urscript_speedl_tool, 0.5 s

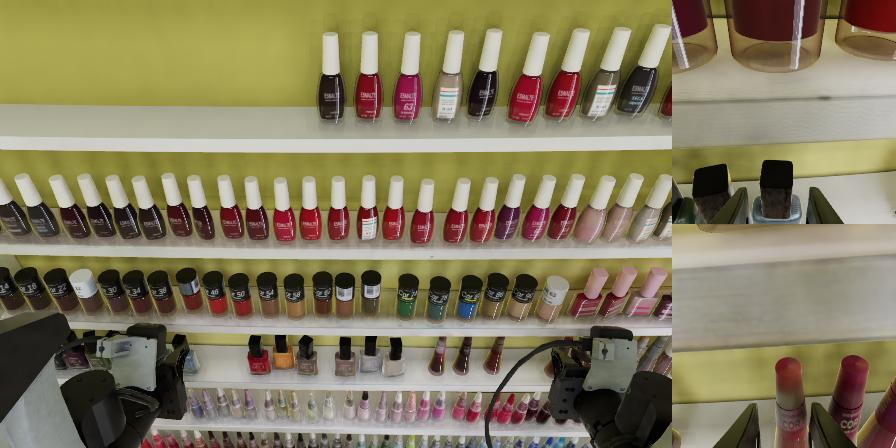R 332 576 395, 2 26 96, 100 2 -3, 26. L -247 559 394, 10 23 97, 100 0 -10, 29. Camera 503, -1 63 78, 100 1 0

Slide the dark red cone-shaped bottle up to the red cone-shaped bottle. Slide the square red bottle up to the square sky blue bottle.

speedl(in_tool([-0.011, -0.047, -0.046, -0.02, -0.03, 0.01]), a=5) # right
rq_move(162) # right
speedl(in_tool([-0.049, 0.090, 0.007, -0.05, -0.10, -0.02]), a=5) # left
rq_move(178) # left
